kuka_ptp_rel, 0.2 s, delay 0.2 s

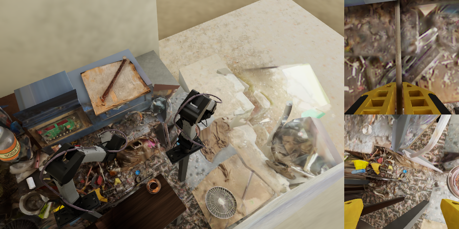R joints -66 87 33 -58 -39 -82, 145 -376 64, 45 53 -71, 27 -85 -46, 94. L joints -63 105 43 -4 -36 -50, 243 49 29, 68 -3 -74, -8 -100 -4, 7. Camera -398 6 1256, 44 -26 -86, -50 -86 0

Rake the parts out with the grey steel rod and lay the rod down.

R: GRIP(93.6)
L: PTP_REL {A1 -3.17, A2 1.09, A3 1.22, A4 -2.40, A5 -1.01, A6 -3.44}
L: GRIP(0.0)
